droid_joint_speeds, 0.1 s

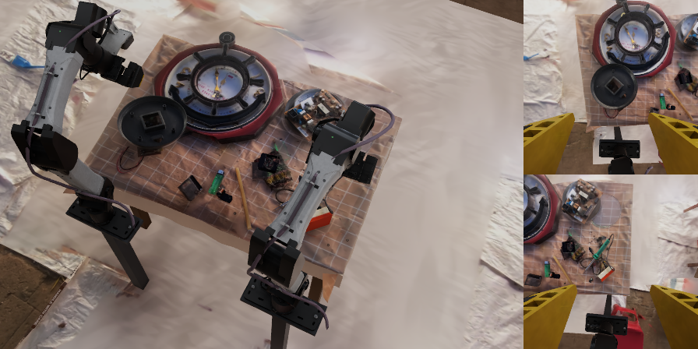R joints -6 74 91 -81 -5 -9, 271 -291 302, 45 4 -89, 8 -100 -1, 94. L joints 14 76 97 -84 6 11, 267 328 318, 46 1 -89, 3 -100 1, 94. Camera -401 -417 1281, 48 24 -84, 45 -90 0

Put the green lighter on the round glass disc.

[1.24, -0.17, -0.80, 0.59, 0.48, 1.04, 0.43, 0.00, 0.00, 0.00, 0.00, 0.00, 0.00, 0.00]
